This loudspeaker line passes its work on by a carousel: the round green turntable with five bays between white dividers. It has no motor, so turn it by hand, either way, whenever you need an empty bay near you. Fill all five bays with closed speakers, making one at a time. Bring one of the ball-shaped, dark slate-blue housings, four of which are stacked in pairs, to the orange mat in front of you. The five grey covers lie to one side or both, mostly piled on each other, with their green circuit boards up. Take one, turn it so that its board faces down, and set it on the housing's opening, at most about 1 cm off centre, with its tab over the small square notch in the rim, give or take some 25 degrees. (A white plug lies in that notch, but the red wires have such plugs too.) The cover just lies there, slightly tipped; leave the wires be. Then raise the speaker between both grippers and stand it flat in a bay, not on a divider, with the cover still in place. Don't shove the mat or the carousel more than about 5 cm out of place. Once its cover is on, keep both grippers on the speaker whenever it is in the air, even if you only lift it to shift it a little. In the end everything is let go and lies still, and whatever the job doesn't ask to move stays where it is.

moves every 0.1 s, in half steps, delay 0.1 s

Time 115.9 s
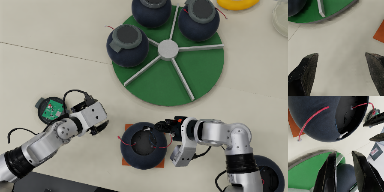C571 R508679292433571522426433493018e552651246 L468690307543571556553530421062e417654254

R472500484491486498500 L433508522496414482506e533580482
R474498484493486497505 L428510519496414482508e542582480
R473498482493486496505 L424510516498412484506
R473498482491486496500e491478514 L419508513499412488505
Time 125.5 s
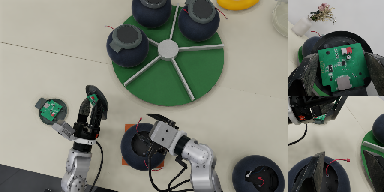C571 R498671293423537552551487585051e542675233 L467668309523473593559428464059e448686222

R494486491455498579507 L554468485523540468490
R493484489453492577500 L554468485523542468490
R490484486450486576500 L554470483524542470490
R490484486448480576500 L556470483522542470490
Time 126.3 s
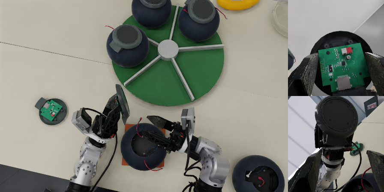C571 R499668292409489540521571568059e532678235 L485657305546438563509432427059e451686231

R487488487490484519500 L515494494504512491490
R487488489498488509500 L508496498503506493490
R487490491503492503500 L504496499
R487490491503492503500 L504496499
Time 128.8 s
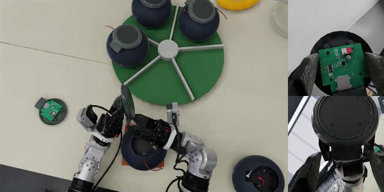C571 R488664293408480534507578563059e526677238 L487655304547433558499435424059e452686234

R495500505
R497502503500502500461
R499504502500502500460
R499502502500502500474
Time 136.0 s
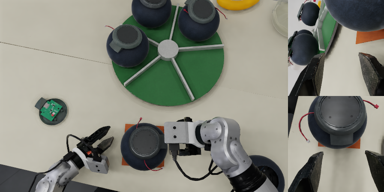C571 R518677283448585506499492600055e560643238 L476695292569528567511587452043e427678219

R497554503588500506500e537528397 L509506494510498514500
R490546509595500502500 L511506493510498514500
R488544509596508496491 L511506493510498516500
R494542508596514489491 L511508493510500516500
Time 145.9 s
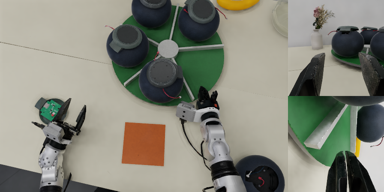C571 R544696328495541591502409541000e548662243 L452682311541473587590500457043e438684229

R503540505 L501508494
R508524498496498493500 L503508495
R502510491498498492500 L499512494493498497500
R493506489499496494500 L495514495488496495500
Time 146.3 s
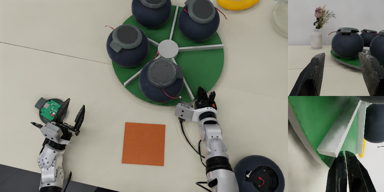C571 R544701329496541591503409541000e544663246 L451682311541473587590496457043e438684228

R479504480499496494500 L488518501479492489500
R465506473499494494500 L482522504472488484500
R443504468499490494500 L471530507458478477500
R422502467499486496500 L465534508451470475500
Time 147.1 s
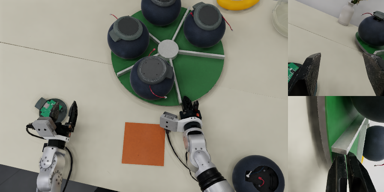C571 R529702321492542590498409542000e546668239 L440691314505510599593463499057e438684224

R374502499501474498500 L457536494437436494515
R384502505501476496500 L458536487436434499510
R391506516499478496500 L464532480437434505507
R398506520499480496500 L465530473436436509500
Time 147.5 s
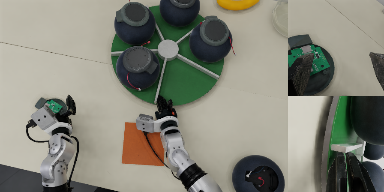C571 R509701322480542589494409541000e538669243 L433694315470544584582467547074e445685233

R409508524499482496500 L470528468443446511500
R421508523500486498500 L472524468448454514500
R443508520500490498500 L479516472460466514500
R456508515500492498500 L487510478470476511500
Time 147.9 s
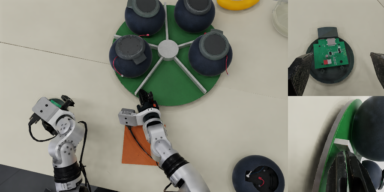C571 R496701328475542587490409541000e528667249 L429697312445563554563489577075e453682246

R479480491500494498500 L494508485481488509500
R497450472 L498504492491496506500
R534438445494508499500
R561448426485522499500 L504500501e519498502
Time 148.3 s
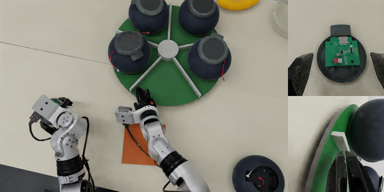C571 R495697327474544586490410543000e530666249 L427698310439566543556499583075e455681249

R595462416481536505514 L504500501e521496503
R605462413481542509507 L504498501
R619466412482546510506 L500494502
R621468412484546510500e560498442 L505496503
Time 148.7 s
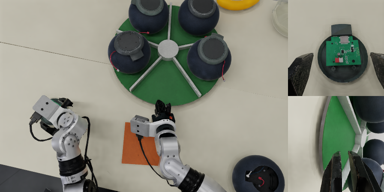C571 R513692312492555583503417555007e544667242 L427698309438566542556500583075e457681249

R623470411486544511508e557494437 L505498503
R624468415489544513507
R628466416490546511509
R624470415490546511506
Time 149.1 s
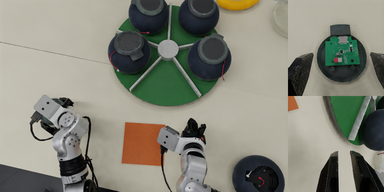C571 R535688297511564576524424560014e554665231 L427698310438566543557500582075e458681249

R625474413489546507509
R625476413489544507507
R626472415488546503500
R626470415489546498500
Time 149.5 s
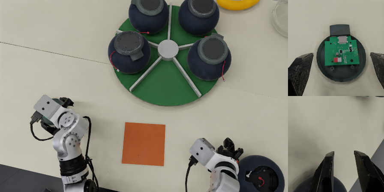C571 R558684281528571564544431557024e562659218 L427698310438566543557500582075e458681249

R625468419488548495500e512468438
R622470418486548491500e506470447
R601470439489538488500
R580474454492528485500
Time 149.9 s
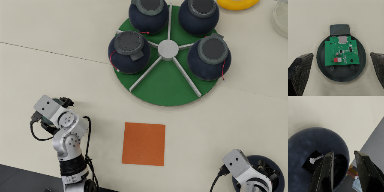C571 R577681266544576548558435550024e564654207 L427698310438566543557500582075e458681249

R543486475496514491500
R525494486496508493500
R513498493497504495500
R511500493497504495500
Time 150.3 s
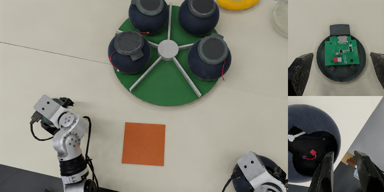C571 R584678263550575543560434546024e564651205 L427698310438566543557500582075e458681249

R510502491497502495500
R510502491497502495500
R509498496
R506496499
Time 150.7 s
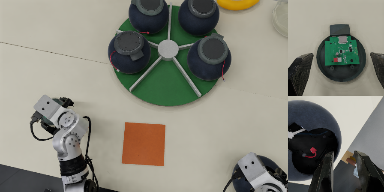C571 R585679262551576541560434546024e564651205 L427698310438566543557500582075e458681249

hold
hold
hold
hold
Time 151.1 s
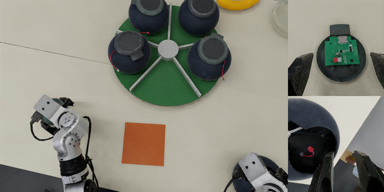C571 R585678262552575541559434546024e564651205 L427698310438566543557500582075e458681249

hold
R503510505 L497508503
R508520508498502500500 L491518506
R513538513497504503500 L486530510
R515548513497506503500 L480538509498500500500
R516552515497506503500 L480540511
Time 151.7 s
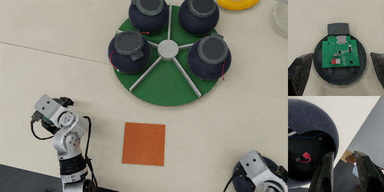C571 R587681264553575540560434545024e564653206 L426701311439566543557499582075e457681249

R518548514497504503500 L480538511
R511532510 L485526506
R503518503 L490512500
R496508501499500502475 L493504497499500502465
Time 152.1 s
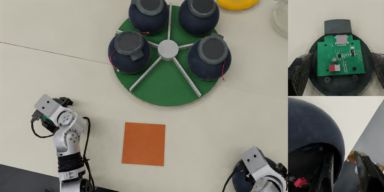C571 R590688265554575538561434544024e563658208 L424707313439567543558500582075e455681249

R494506501499500502475 L493502497499500502465
R499502502500500500487 L493500497499500502477
R499500504500500500488 L493500497499500502484
R499500502500500500488 L495500497499500502484
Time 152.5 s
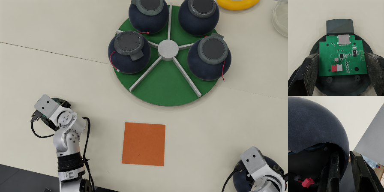C571 R590689265553576537562435545012e563658208 L424707313439567543558500582056e455681249

R499500502500500500488 L498500499498500500484
R499484502 L498482499
R499466502 L498466499
R499454502 L500452500
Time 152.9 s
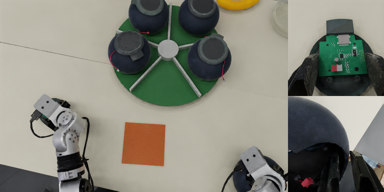C571 R590688265553577536562436545012e563657209 L424706312439567542558502581056e455681250

R499446504 L503446503
R499464502 L502464501
R499478502 L500482502
R499490502 L500494502
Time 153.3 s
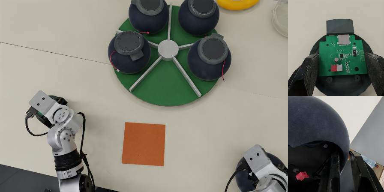C571 R589682265553577536561436546011e565653209 L423699312438567542558502582056e455679252

R501490504 L503496503
R501490504 L503496503
R501490504 L503496503
R502492501 L503496503
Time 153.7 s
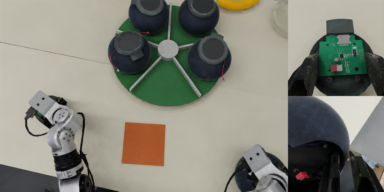C571 R589682265553577536562436546011e565653210 L423699312439567542558502581056e455679252

R500494502 L500496502
R500496502
hold
hold
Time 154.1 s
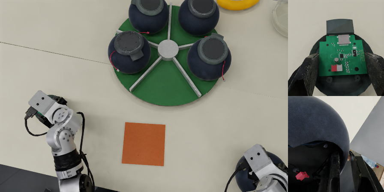C571 R589681266553576537562435545011e565652210 L424698313439567543558501582056e455679252

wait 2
R478502509497484503490 L506500501502506501490
R453502519495470503490 L511500502505514503490
R415506531487448507490 L517500504509524504490
R393510536483434508490 L526498504511532504490
R379516537480426509490 L526496506512534505490
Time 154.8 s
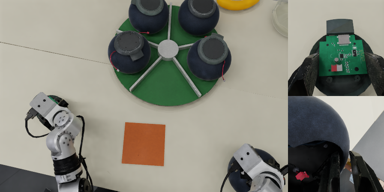C571 R581681269544579544553438558011e565652210 L425699312442564549564500577056e454681249

R376518533479424507490 L528494506512536507490
R377516529481422505490 L528494504512534507490
R380516522481422505490 L527494502512534507490
R379516518482422504490 L527494502513532509490
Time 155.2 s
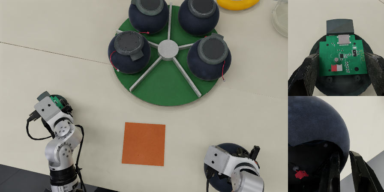C571 R561681276520584550522446581011e565651214 L429698313450558564578498562056e450683243

R377516517484422504490e497496540 L525492502513532509490
R376516513486420501490e497496546 L525492502513530511490
R377516509486420501490 L521490501513528513490
R380516506488422503490 L520492499515528513490
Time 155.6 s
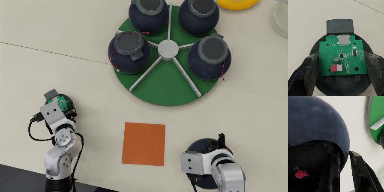C571 R541681281498587550482451585011e565650221 L433697313461551577589499546056e445684237

R382516505488422503490 L520492499515528513490
R384514505492422502490 L518490498515526513490
R382510503494422501490e473500568 L518488498516526515490
R381508502497422503490e467496569 L516488496516526517490
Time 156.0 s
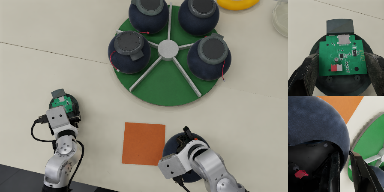C571 R521682284477588542446453569011e561652231 L437696313472542586596503529056e439684232

R379508500499420504490 L518488496518526516490
R376508497500420508490 L518488496518526516490
R378504498504422507490 L516488496518524516490
R401506497504436507490 L509490496516518515490
